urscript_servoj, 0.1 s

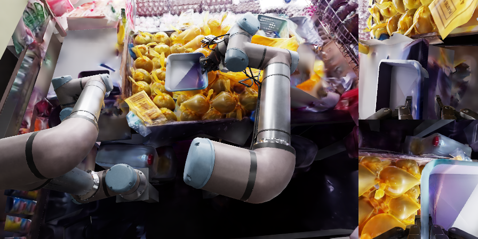R joints 70 -106 107 -93 -66 -19, 444 -155 332, 18 36 -91, -4 93 36, 11. L joints 99 -89 118 15 96 -267, 452 434 156, 73 3 -68, -68 -7 -73, 37. Camera -158 11 1025, 45 -3 -89, -8 -100 -1
servoj([1.2232, -1.8535, 1.8708, -1.6286, -1.1539, -0.3377]) # right
rq_move(222) # right
servoj([1.7315, -1.5572, 2.0535, 0.2579, 1.6676, -4.6578]) # left
rq_move(146) # left

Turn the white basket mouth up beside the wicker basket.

servoj([1.2471, -1.7531, 1.7715, -1.4102, -1.1643, -0.3883]) # right
rq_move(255) # right
servoj([1.7247, -1.3697, 1.7199, 0.7522, 1.6281, -4.6389]) # left
rq_move(147) # left
